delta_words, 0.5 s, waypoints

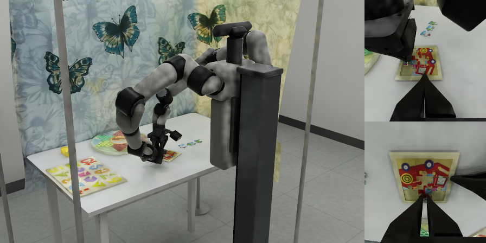R -104 801 1807, 1 100 -1, -49 0 -87, 9. L -91 802 1736, 41 53 74, 87 3 -50, 0. Camera 818, 0 34 94, 100 0 0

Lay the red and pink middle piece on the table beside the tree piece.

R right 3 up 6 near 5 tipleft 1 open 31 L right 2 down 16 near 12 tipnear 3
